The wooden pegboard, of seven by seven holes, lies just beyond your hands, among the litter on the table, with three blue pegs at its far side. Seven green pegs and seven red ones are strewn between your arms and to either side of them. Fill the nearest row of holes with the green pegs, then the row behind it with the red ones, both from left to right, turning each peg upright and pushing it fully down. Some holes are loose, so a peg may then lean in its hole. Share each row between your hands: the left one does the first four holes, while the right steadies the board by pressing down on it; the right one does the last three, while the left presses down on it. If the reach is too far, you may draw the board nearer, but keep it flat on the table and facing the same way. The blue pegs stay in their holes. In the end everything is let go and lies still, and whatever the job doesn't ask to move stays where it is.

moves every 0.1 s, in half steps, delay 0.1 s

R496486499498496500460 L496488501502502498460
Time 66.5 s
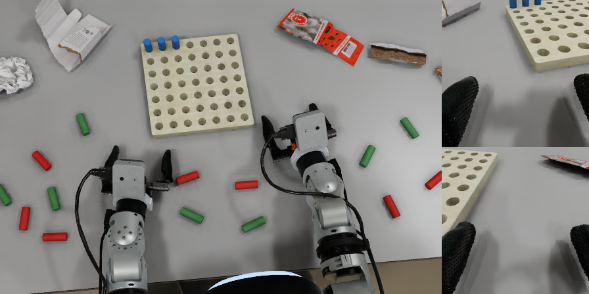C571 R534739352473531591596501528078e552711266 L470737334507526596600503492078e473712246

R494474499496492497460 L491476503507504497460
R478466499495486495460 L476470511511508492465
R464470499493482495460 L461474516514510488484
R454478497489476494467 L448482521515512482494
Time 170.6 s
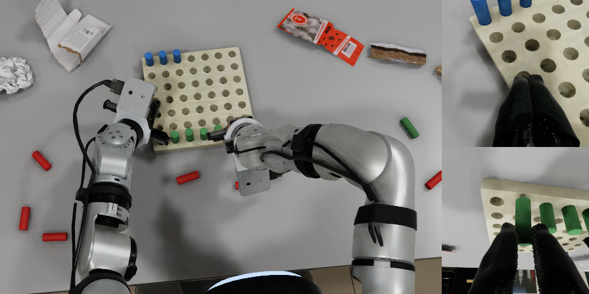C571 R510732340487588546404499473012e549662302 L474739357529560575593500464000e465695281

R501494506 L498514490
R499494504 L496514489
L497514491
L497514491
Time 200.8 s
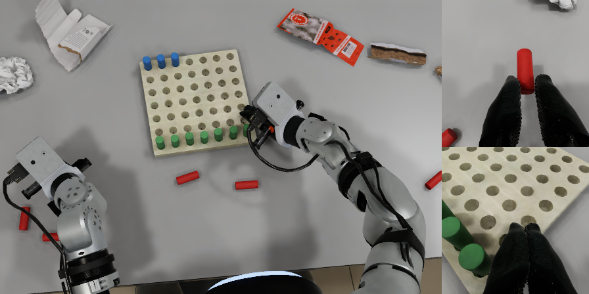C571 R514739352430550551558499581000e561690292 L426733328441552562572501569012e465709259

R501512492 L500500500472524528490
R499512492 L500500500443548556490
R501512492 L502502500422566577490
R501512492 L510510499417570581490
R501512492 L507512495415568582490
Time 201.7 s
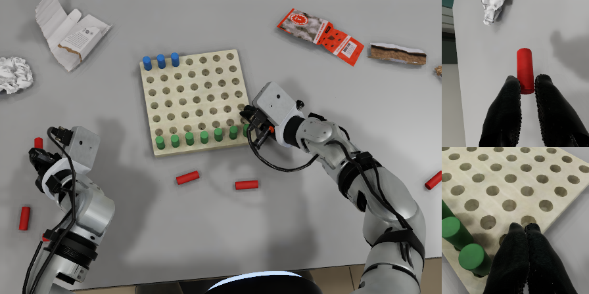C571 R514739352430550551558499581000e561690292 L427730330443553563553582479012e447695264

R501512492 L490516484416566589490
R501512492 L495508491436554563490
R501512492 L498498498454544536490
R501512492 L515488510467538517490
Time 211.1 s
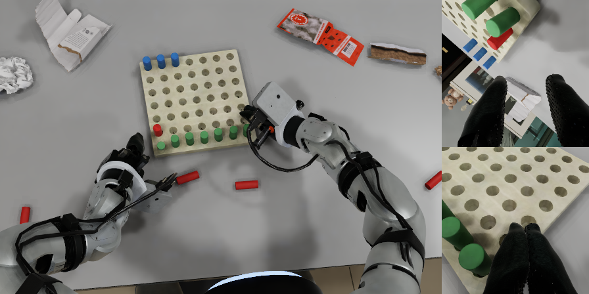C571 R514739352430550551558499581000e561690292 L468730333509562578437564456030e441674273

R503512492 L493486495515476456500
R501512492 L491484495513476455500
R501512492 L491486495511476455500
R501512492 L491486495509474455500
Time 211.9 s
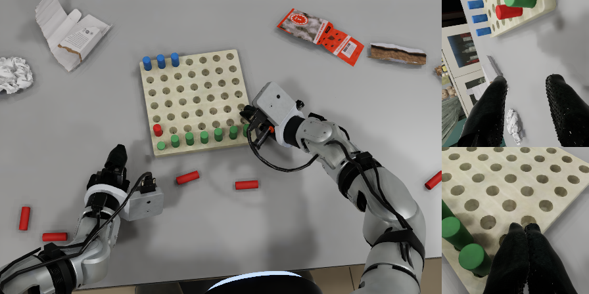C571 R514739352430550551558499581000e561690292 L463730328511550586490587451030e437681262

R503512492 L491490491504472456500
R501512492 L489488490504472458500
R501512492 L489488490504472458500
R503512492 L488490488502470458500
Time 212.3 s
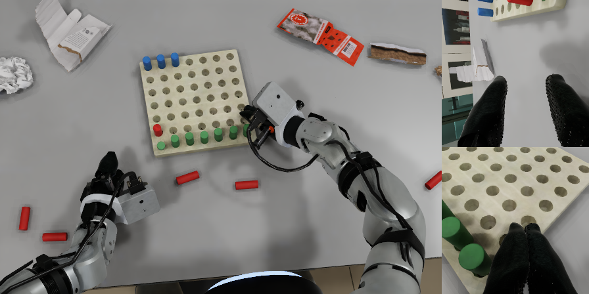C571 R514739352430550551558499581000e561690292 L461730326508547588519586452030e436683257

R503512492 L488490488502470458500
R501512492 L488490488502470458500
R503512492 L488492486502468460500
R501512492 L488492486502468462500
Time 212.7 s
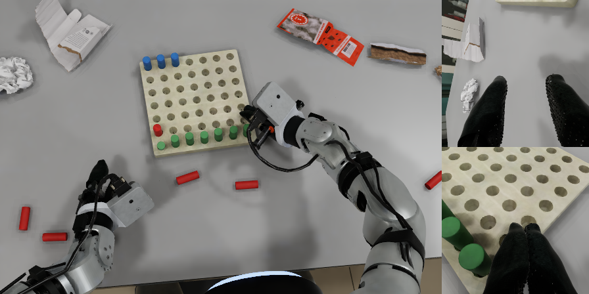C571 R514739352430550551558499581000e561690292 L458731322503546589546578458030e436684253

R503512492 L488492486502466462500
R501512492 L490492486502466462500
R503512492 L490492484502466462500
R501512492 L490494484501464464500
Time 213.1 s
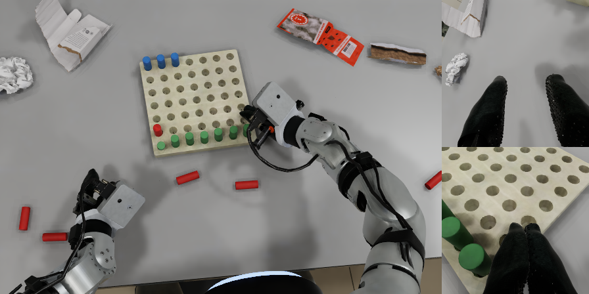C571 R514739352430550551558499581000e561690292 L455731319495547588569566469030e436685249

R501512492 L490494484501464464500
R503512492 L490494482501462466500
R501512492 L488494482501462466500
R501512492 L488496482503460468500
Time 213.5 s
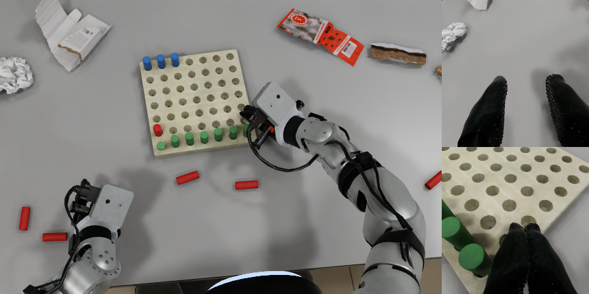C571 R514739352430550551558499581000e561690292 L452731316485549586585551486030e437687246

R503512492 L488496482503460468500
R503512492 L489496480502460470500
R501512492 L487496478502458472500
R501512492 L489496478504458474500
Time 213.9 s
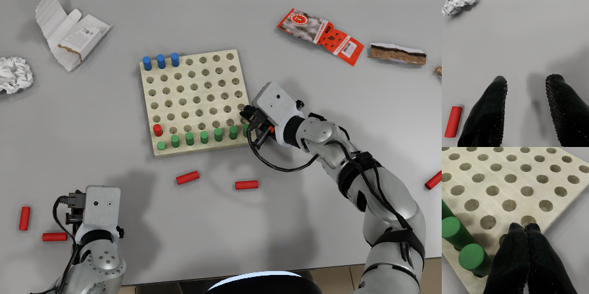C571 R514739352430550551558499581000e561690292 L450731313473552581593535508030e439690243

R503512492 L489498478504456476500
R501512492 L487498478503456478500
R501512492 L487498476503456478500
R501512492 L486498474505456481500
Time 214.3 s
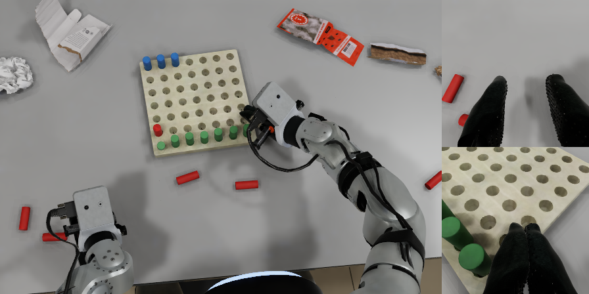C571 R514739352430550551558499581000e561690292 L447732309460555573591523534030e442695241

R503512492 L488498474507454483500
R501512492 L486498474506454485500
R501512492 L486498474506452487500
R501512492 L484500471506452489500
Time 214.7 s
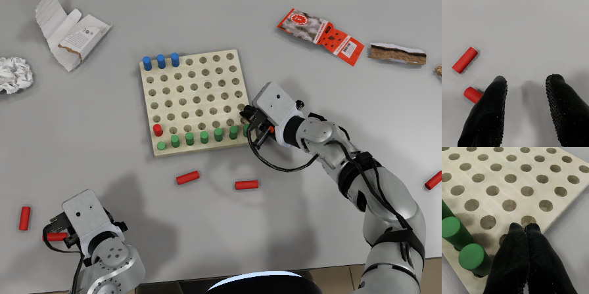C571 R514739352430550551558499581000e561690292 L445732305446557562581513558030e446699240

R503512492 L484502471507452491500
R501512492 L484502471507452495500e552536493
R501512492 L484500473506454499500e557536496
R501512492 L487498480504468501500
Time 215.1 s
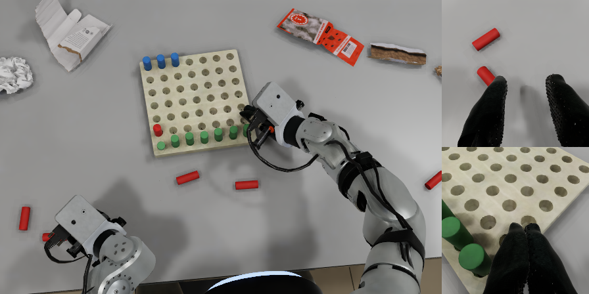C571 R514739352430550551558499581000e561690292 L443732301434559547561505579030e453705240

R501512492 L483496481503468507500
R501512492 L487500482505462505500
R501512492 L489502480507454507500
R503512492 L481498479506452513500
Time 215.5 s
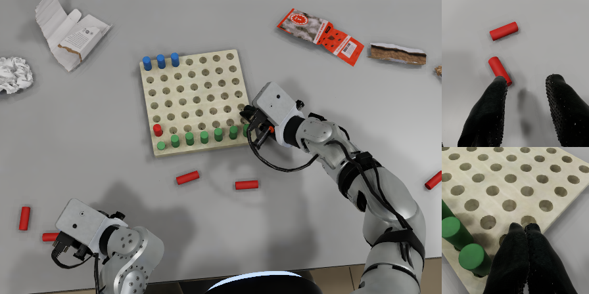C571 R514739352430550551558499581000e561690292 L442733299425557534542501591030e464710241

R501512492 L486496484504462513500
R501512492 L488498486504470511500
R503512492 L493498491503484509500
R503512492 L499498496501494504500e522502501
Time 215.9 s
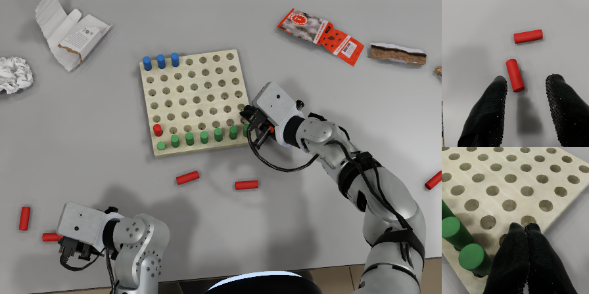C571 R514739352430550551558499581000e561690292 L440733296417552517521501598030e474713244

R503512492 L502496498e516500498
R503512492 L504496501
R501512492 L504494501
R501512492 L506496501
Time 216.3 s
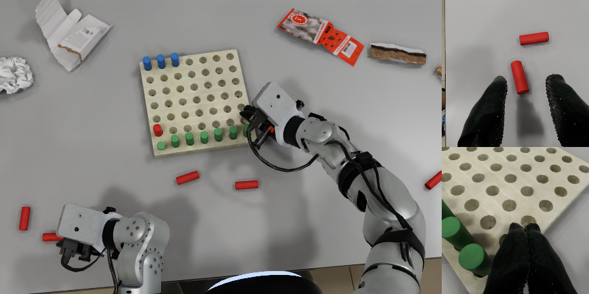C571 R514739352430550551558499581000e561690292 L439733295415551515518501598030e476713245

R503512492 L506498501
R501512492 L504500501
R501512492
R503512492
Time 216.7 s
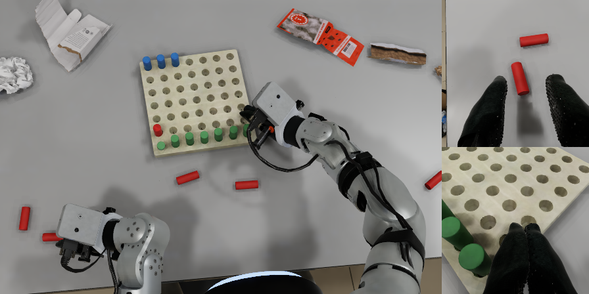C571 R514739352430550551558499581000e561690292 L439733295415551515518501598030e476713244

R503512492
R503512492
R501512492 L494514501
R501512492 L488526502
R501512492 L484538500
R501512492 L482542497
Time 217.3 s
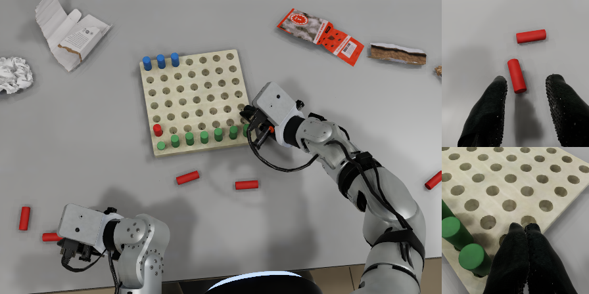C571 R514739352430550551558499581000e561690292 L439735296416551517520500598030e476713244

R503512492 L484538498
R503512492 L486534498
R501512492 L490524497
R501512492 L494516499
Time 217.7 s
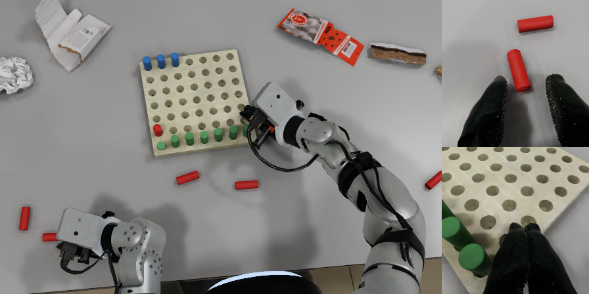C571 R514739352430550551558499581000e561690292 L437741296416551516520501598030e476713244

R501512492 L496510499500500500487
R503512492 L498508500500500500487
R503512492 L498508498498500500488
R501512492 L499508496498498500495
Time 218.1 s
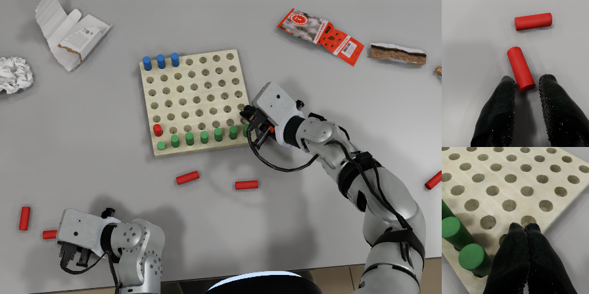C571 R514739352430550551558499581000e561690292 L437742297416551518520499598018e476713244

R501512492 L499508496
R503512492 L499506496
R503512492 L499506494
R503512492 L501506496
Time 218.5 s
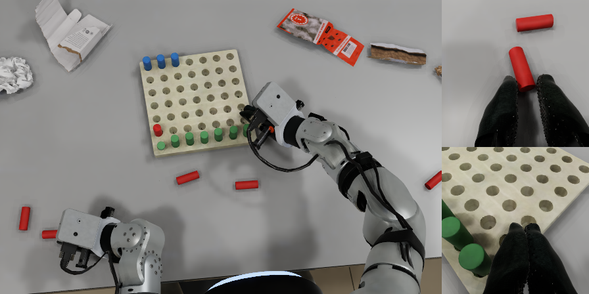C571 R514739352430550551558499581000e561690292 L436742297415550518520499598016e476713244

R501512492 L501506496496500497485
R503512492 L501508496496500497485
R501512492 L501506496498500498488
R501512492 L501506496498500498488
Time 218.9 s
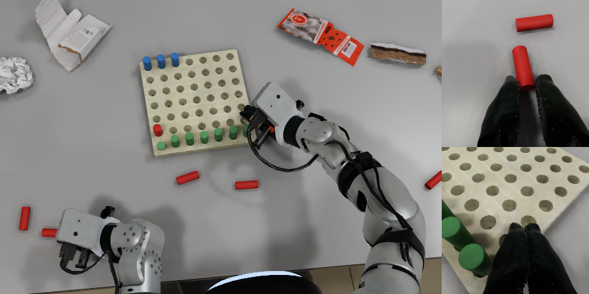C571 R514739352430550551558499581000e561690292 L436742297415550518520499598013e476713244

R503512492 L501506496498500498488
R501512492 L501504496
R503512492 L501504494
R501512492 L501490496
R501512492 L501476496
R503512492 L500452498
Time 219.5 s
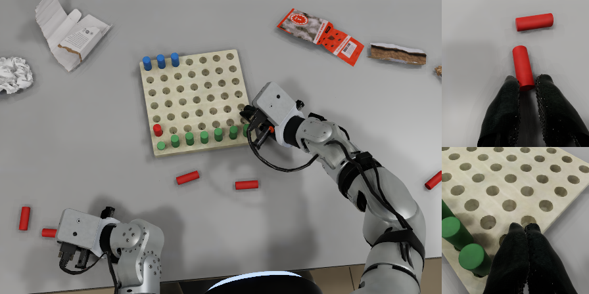C571 R514739352430550551558499581000e561690292 L437742296416552517521501598013e476713244

R501512492 L497428504
R501512492 L499444504e509500505
R501512492 L499468506e513500506
R503512492 L495486503
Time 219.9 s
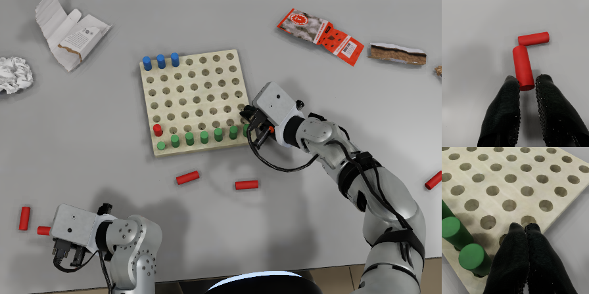C571 R514739352430550551558499581000e561690292 L437735296417553517521501598013e476713244

R501512492 L491488503
R501512492 L495488503
R501512492 L495488503
R501512492 L497492504
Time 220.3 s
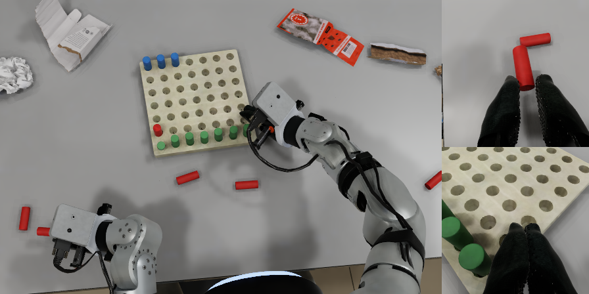C571 R514739352430550551558499581000e561690292 L437734295416552516520501598013e477713244

R503512492 L497494504
R501512492 L498496502
R501512492
R503512492
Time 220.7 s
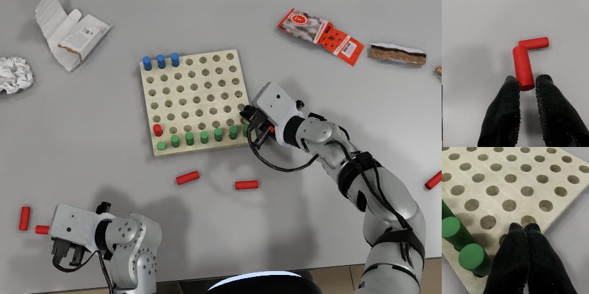C571 R514739352430550551558499581000e561690292 L436733296416551517520501598013e477713244

R503512492
R501512492
R501512492 L505498507496510497490
R503512492 L508494511495520495490
R501512492 L514494516491534493490
R503512492 L515494518489542492490e500500486
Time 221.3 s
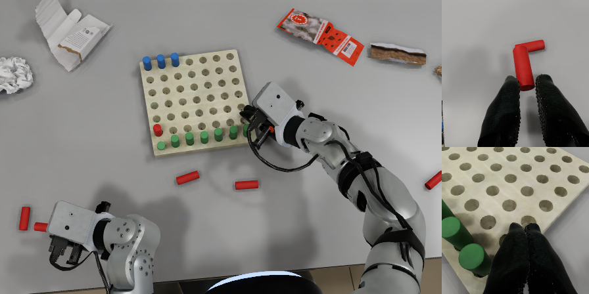C571 R514739352430550551558499581000e561690292 L436732297417552521526502597013e476713244

R503512492 L517494521489548494490e500500486
R501512492 L518494517488548496490
R501512492 L512490516488548502490
R501512492 L517494519488550500490
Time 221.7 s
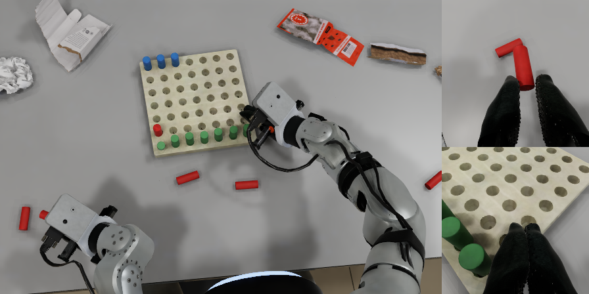C571 R514739352430550551558499581000e561690292 L438730300426555539551508586013e474712241

R501512492 L519494519488550502490
R501512492 L520496517487548504490
R503512492 L520496517489548506490
R501512492 L520496517489548506490
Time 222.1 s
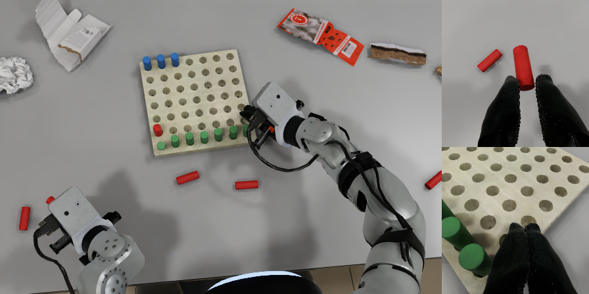C571 R514739352430550551558499581000e561690292 L440728304438556555573515567013e466711239

R501512492 L520496517488546510490e460486494
R503512492 L520496517488546510490
R503512492 L520494517490544515490
R501512492 L514490516491544519490
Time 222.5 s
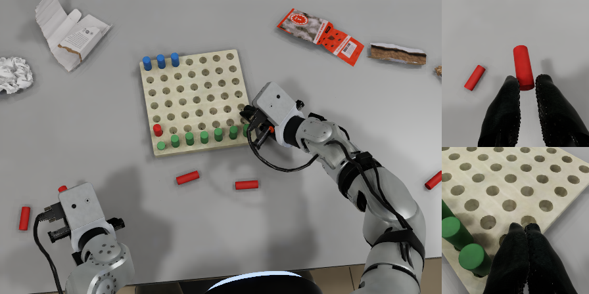C571 R514739352430550551558499581000e561690292 L443727307452556568587524542013e458708238

R501512492 L516492516493542519490
R503512492 L513492518493542521490
R503512492 L515490520495540521490
R501512492 L513490520494538523490
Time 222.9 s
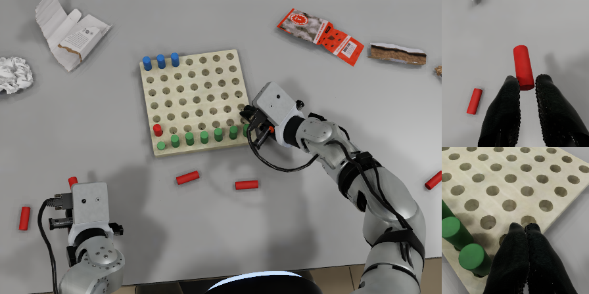C571 R514739352430550551558499581000e561690292 L446726310464554576591537516013e450702238

R503512492 L513490518496538526490
R503512492 L512490518496538528490
R501512492 L511490520496536528490
R503512492 L513488522498536530490
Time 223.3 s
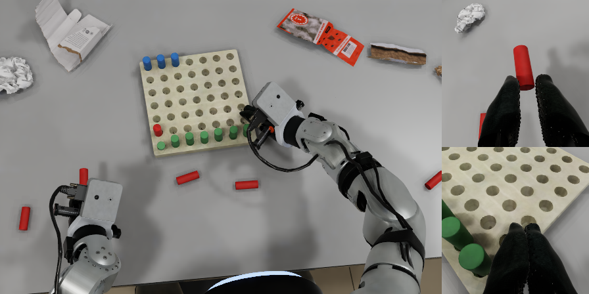C571 R514739352430550551558499581000e561690292 L449724314476553581586551493013e443696240

R503512492 L511490520497534532490
R501512492 L507492519497534534490
R501512492 L507492519497532534490
R501512492 L507492519497530534490
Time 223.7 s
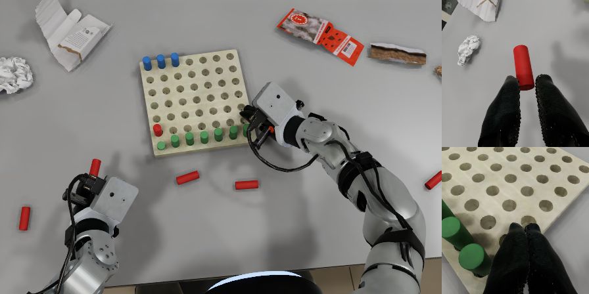C571 R514739352430550551558499581000e561690292 L453722317486551585571565473013e438690244

R501512492 L507492519497530536490
R501512492 L505492519496530538490
R501512492 L503494521496528540490
R503512492 L503494521496528540490
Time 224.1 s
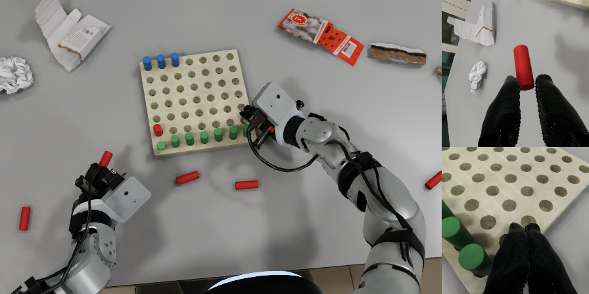C571 R514739352430550551558499581000e561690292 L457721320494550586550577459013e436685250

R503512492 L503494521496526540490
R501512492 L501494520496526540490
R503512492 L505496521496526540490
R503512492 L503494521496524542490
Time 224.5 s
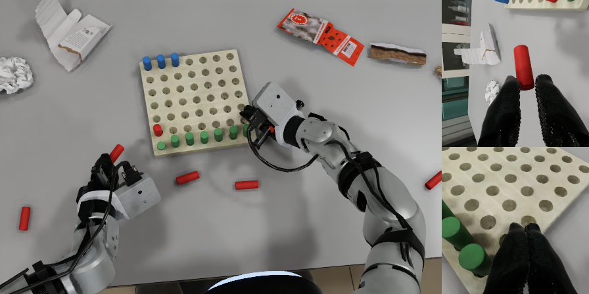C571 R514739352430550551558499581000e561690292 L460720324499552586523583450013e435681256

R503512492 L503494521496524544490
R503512492 L503494523496524544490
R501512492 L507494523496524542490
R501512492 L507494523494524542490
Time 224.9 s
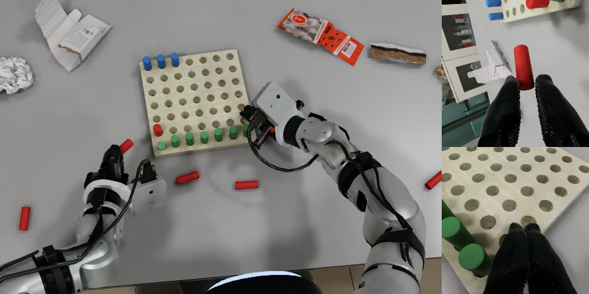C571 R514739352430550551558499581000e561690292 L464719327502555583494583445013e436676263

R503512492 L506494525494524542490
R503512492 L506494525494524542490
R501512492 L510496526492524541490
R503512492 L510494528492524541490
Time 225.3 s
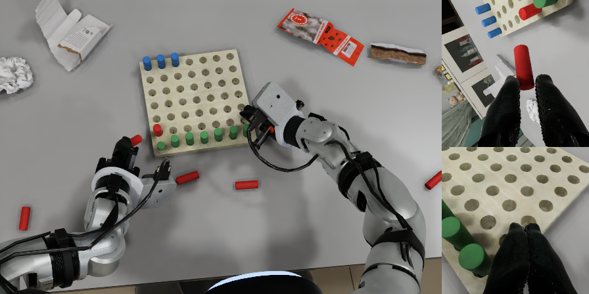C571 R514739352430550551558499581000e561690292 L467719330503560580465575444013e438672270

R503512492 L512494528492524541490
R503512492 L512494528490524539490
R501512492 L514494528490522539490
R503512492 L514492530488522539490
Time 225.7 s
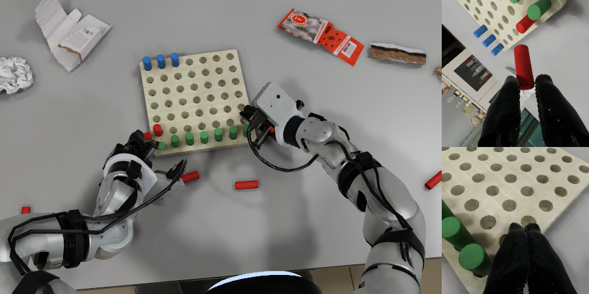C571 R514739352430550551558499581000e561690292 L472720332501567574440560447013e442667276

R501512492 L513492532488522539490
R503512492 L513492532487524536490
R503512492 L515494533485524536490
R503512492 L515494533483522534490
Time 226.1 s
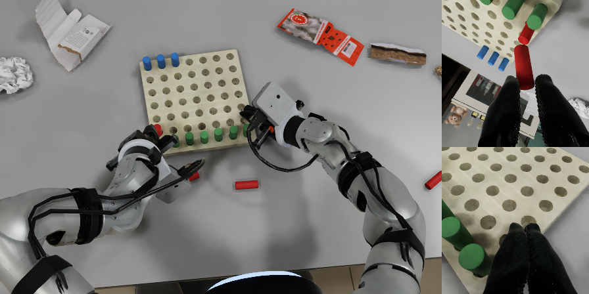C571 R514739352430550551558499581000e561690292 L476721335497574567420539454013e448662283

R501512492 L517496533481522534490
R503512492 L517496533479520531490
R503512492 L517498533477520529490
R503512492 L515500533478520527490e547494525
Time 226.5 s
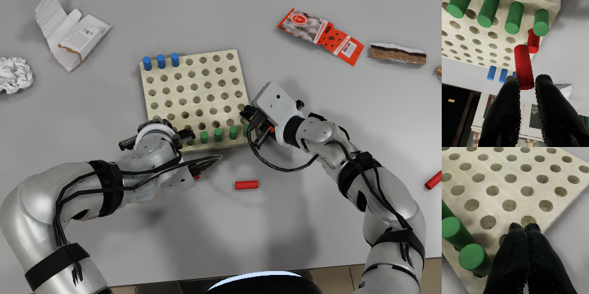C571 R514739352430550551558499581000e561690292 L480723338492582556407515465013e455658288

R501512492 L513502532476520527490
R501512492 L513502532476520525490
R501512492 L508500527479516519490
R503512492 L502506516480510513490
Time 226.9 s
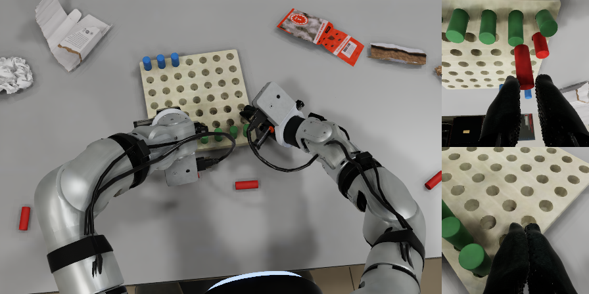C571 R514739352430550551558499581000e561690292 L483726341484588545403493479013e464659292

R503512492 L501506508485504504490
R501512492 L501508504492500499490
R501512492 L504512501
R503512492 L504514501
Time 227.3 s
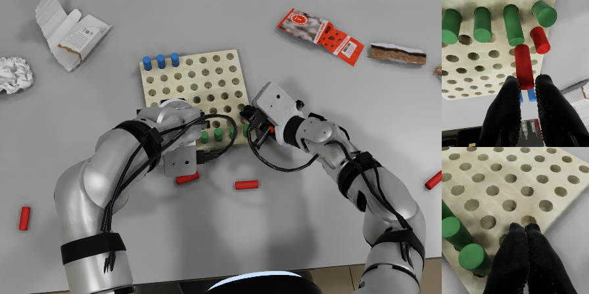C571 R514739352430550551558499581000e561690292 L483727343481590540402486483012e469660293

R503512492 L504516499
R503512492 L503506509
R503512492 L501492520509496497490
R501512492 L501490520509496497490
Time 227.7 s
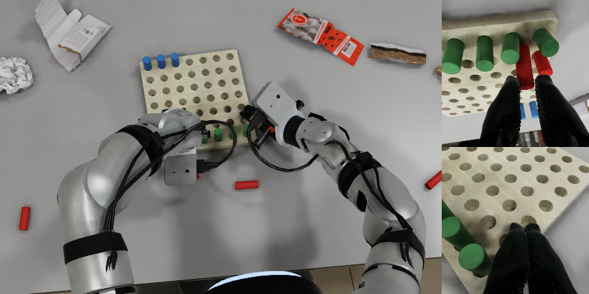C571 R514739352430550551558499581000e561690292 L483732340481592535402486485012e469662294

R501512492 L503486521509496497490
R501512492 L503484521507496497490
R503512492 L503484521507496497490
R503512492 L501484520507496497490
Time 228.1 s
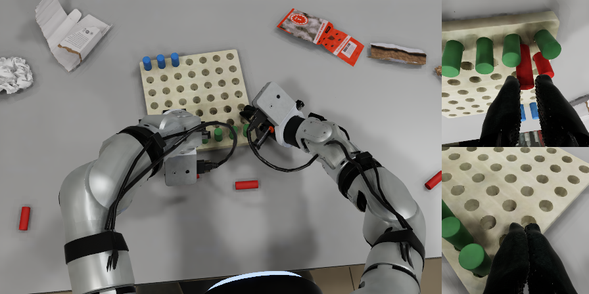C571 R514739352430550551558499581000e561690292 L483732340481592536402485485012e470663294

R501512492 L501484518507496497490
R503512492 L502486514507496497490
R503512492 L502488510
R503512492 L503492509
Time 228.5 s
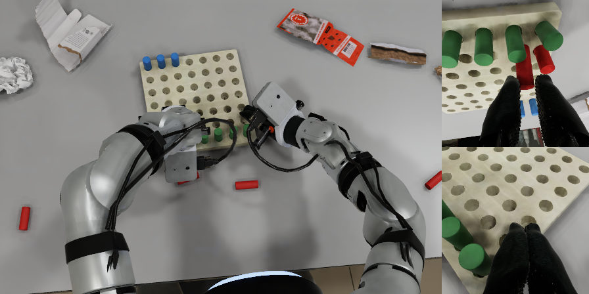C571 R514739352430550551558499581000e561690292 L483731342481591537402487484012e470663294

R503512492 L501496504
R501512492
R503512492
R501512492
